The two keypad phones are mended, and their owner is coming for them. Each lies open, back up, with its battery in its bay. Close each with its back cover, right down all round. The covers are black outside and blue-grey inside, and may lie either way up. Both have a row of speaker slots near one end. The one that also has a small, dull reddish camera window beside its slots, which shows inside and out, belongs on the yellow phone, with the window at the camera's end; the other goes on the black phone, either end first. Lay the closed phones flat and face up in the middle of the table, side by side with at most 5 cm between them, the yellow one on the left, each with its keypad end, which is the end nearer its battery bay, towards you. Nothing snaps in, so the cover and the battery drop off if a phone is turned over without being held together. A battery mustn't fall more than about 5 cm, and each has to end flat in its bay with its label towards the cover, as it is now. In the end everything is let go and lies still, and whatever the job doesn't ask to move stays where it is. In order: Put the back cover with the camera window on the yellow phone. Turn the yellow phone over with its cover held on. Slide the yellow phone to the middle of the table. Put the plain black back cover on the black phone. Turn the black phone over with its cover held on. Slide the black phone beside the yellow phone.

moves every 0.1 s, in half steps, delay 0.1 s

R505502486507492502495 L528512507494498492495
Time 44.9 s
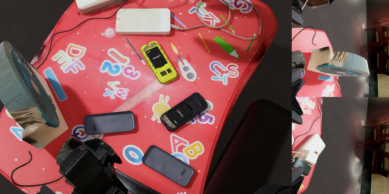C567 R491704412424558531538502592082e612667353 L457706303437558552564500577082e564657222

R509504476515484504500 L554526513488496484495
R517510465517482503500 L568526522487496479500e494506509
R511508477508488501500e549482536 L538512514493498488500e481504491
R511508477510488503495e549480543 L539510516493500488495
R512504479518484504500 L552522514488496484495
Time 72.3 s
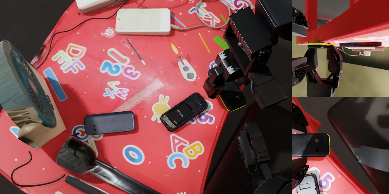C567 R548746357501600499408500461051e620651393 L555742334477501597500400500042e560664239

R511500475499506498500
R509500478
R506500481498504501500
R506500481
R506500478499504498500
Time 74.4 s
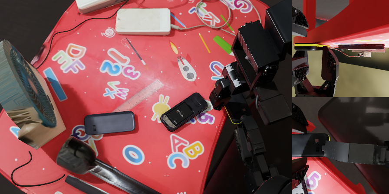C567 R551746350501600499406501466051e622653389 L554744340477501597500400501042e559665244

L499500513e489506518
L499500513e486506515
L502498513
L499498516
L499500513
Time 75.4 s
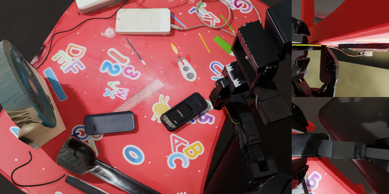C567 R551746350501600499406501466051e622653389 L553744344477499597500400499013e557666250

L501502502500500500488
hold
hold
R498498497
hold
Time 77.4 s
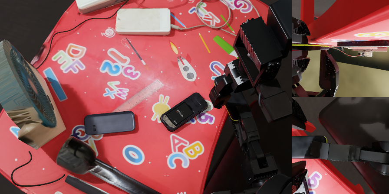C567 R552740350502600499406501465064e622652390 L552740345477501597500400501014e556665244

R475448496501470504500 L455444483496518515490
R483474500501476502500 L451472487495514514490
R484484499501474502500 L448476491498514514490
R483486497502468503500 L443480490495520516490
R487490502502476503500 L445488489493514515490
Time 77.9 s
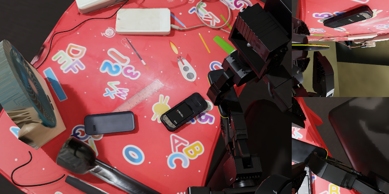C567 R548730349500600499417499444069e619649395 L543730342491504599511401505014e546662224

R487492502503476500500 L443484490496516515490
R493492498502466499500 L432484488495518516490
R492494493500474500500 L431484494497512517490
R486492498501476502500 L441482494496514515490
R483490500501468502500 L445484489492522516490
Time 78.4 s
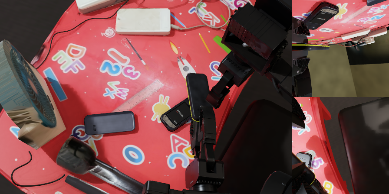C567 R545728349498600501432499427069e613648399 L530728338504509599524403508014e530658217

R484490499502476503500 L441486491495514516490
R484492499502476503500 L441484494496514515490
R484490495501468502500e464490519 L445484489495520516490
R483490500500476503500e469488518 L441486491496514515490
R483490500501474504500 L470488500508514551490
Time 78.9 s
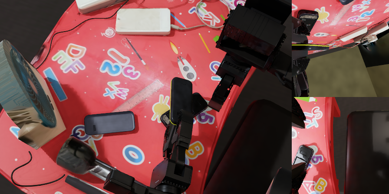C567 R541726348497600501452499412069e606646402 L516726335518517597538408509014e517654214

R484490499501464502500 L500492503518518589490
R477486499502460503500 L508494501522520601490e530512503
R474486499501460504500 L509500498521518599490e531518512
R478486497500460503500 L502500499522518601490
R477486499501460504500 L499498498522518601490
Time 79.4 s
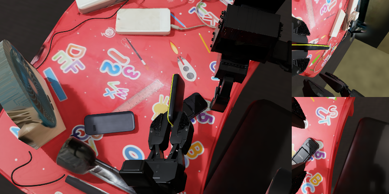C567 R537723348494600499482498402069e598644405 L515725335520518596593465487014e518655215

R476486498501460504500 L498498501523518602490
R477488499501460504500 L497496502523520602490
R476486498501460504500 L495496504520518595490
R486492501501478502500 L492494503514510559490e499502506
R484492499501476502500 L494494502515512564490e502500499
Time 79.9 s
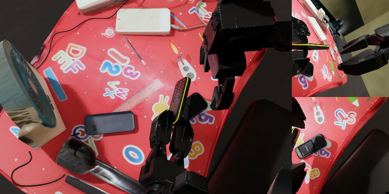C567 R532720347492600497516498401069e587642406 L515725335520519596583550473014e518657220

R483490497500466503500 L498494501519516583490
R483490500500478503500 L498492501515512561490
R486490501500478503500 L497492500516512565490
R485490496498464501500 L500494500519516590490
R476486498500460503500 L503494500522520601490
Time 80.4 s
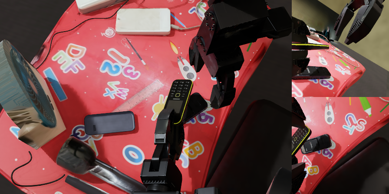C567 R530718346491599494539498408069e580639406 L514725335519518596531592476014e518656218

R476486501500462503500 L504492502514512557490
R477484499498460504500e453466507 L508494501503504515490
R474484499498460504500e455460510 L504496499
R477482499501458504500 L502496499
R482482496500460503500
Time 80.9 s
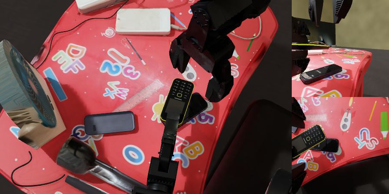C567 R524715346492599489568497427069e570633407 L514725335519518596496598482014e518655215

R482480493497460502500e463442517 L501496502
R489486495498474501500e467440519
R492490503501478502500
R491494502501476502500
R490490500500474503500e469434512
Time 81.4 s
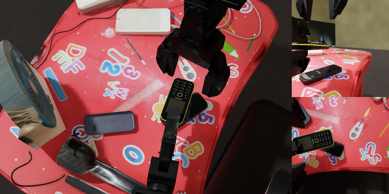C567 R520712345494599485585497448069e563623409 L514724335520518596496598483014e518655215

R493492498498474501500e469430508
R489492505501472502500
R491492502501472502500
R496494501500484500500
hold
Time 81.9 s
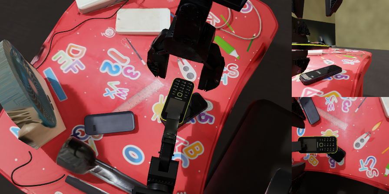C567 R517710345497598483595498468069e557610411 L514724335520518596496598483014e518655215

hold
hold
hold
R498528497
R498552494
R506552495
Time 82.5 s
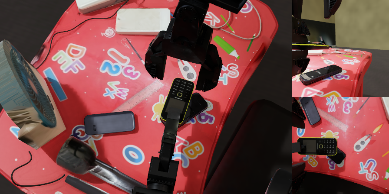C567 R516713344496598483595498469069e556610410 L514724335520518596496598483014e518655215

R505542496500502497494
R500536497500502500494
R502532496500502500495
R505528496
R502522496
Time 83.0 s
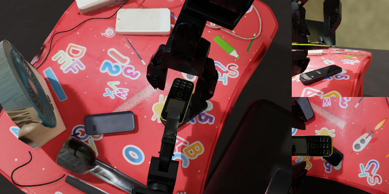C567 R517723344496599483595498468064e556615408 L514724335520518596496598483014e518655215

R502518499
R502510499
R502510496
R502514496
R502518496
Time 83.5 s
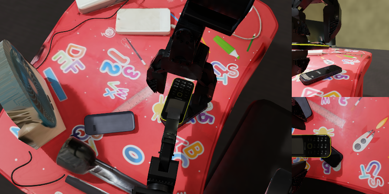C567 R517726343496599483595498468064e555617407 L514724335520518596496598483014e518655215

R502512499
R502506499500500500475
R502502499500500500475
R503502498500500500479
R502502499500500500490
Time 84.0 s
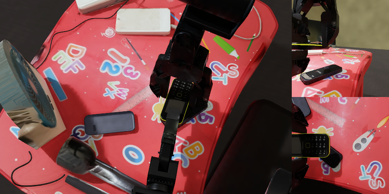C567 R517728343496599483595498468050e555618407 L514725335519518596496598482014e518655215

R502502499500500500490
R500500500500500500490
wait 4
L500500500502500499519
L500500500502500499519
L500500500500500500517
L499504498498500501508
hold
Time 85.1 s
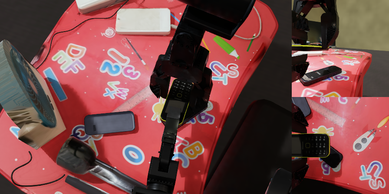C567 R517728343496599483595498468050e555619406 L514724335520517597497599483031e518654214

hold
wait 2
L494498472
L490492445
R494504505502516499490 L486488433
R485508511503532498490 L487486435
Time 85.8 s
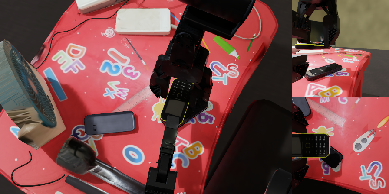C567 R517728343496599484594498466050e556619406 L513723328520518596496598483032e517652211

R477508509502540499490 L492492462
R474506509502540499490 L496496488
R475508511502540499490 L500494503
R475508511503540500490 L500496503
R479508508502540499490 L500496503
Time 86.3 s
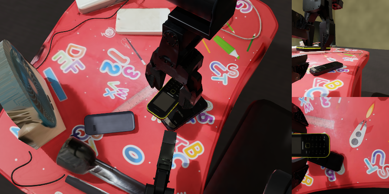C567 R512730347493599489577498436050e559629403 L512722322520518596496598482032e516648206

R479508508500540497490e498516487 L500496503
R475508511500540497490e492508489
R471508518504538499490
R476510515503540498490
R479510508500540497490
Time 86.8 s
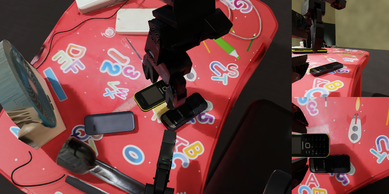C567 R507732350492600494550499413050e560635400 L512722322520518596496598483032e516648206

R475508511500540497490
R477508512500540497490
R477510512500540497490
R479510513500540497490
R478510511500540497490
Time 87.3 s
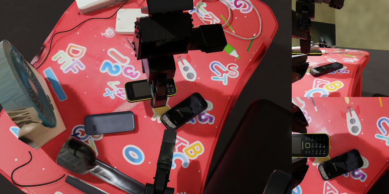C567 R502735353494600498516499401050e561639396 L512722322520517596496598483032e517648206

R478510511502540496490
R480508510500540497490
R480508510500540497490e502508493
R481510511499540496490e500506493
R479510513500540497490
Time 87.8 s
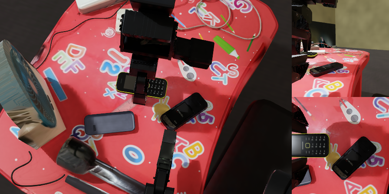C567 R497737356497600500480499402050e562643394 L512722322520517596496598483032e517648206

R479512513500540497490
R482512509498540497490
R486518505499528498490
R492524503499514498490
R496524501499508498490
